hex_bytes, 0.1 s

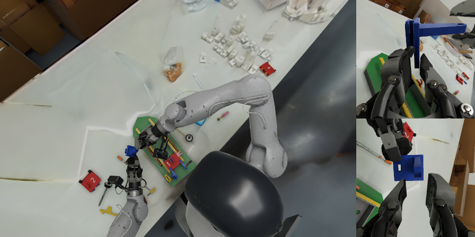R -182 881 139, -74 48 -48, -59 -80 11, 28. L -215 950 95, -7 -13 99, 80 -60 -2, 7. Camera 1186, 0 95 30, 100 0 0

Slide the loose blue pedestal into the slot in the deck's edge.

7F580685F8188007DEC57800800800800800800FFF
